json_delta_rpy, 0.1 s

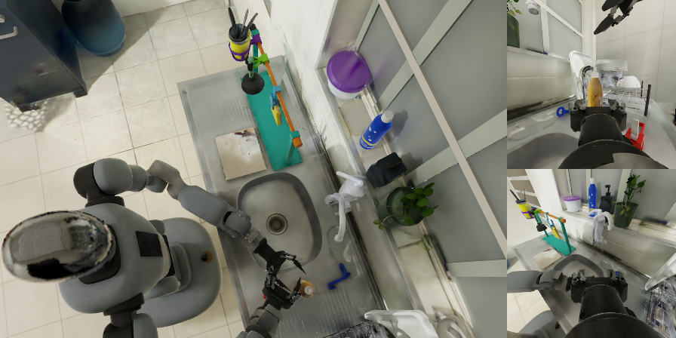R 454 -190 305, 59 49 -64, 64 -77 1, 65. L 487 -231 117, 50 -87 -1, -87 -50 0, 79. Camera 347 -166 1444, 8 28 -96, 96 -29 0

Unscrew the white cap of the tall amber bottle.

{"right": {"grip": 0.65}, "left": {"position": {"x": 2.1, "y": -3.1, "z": -0.8}, "grip": 0.77}}
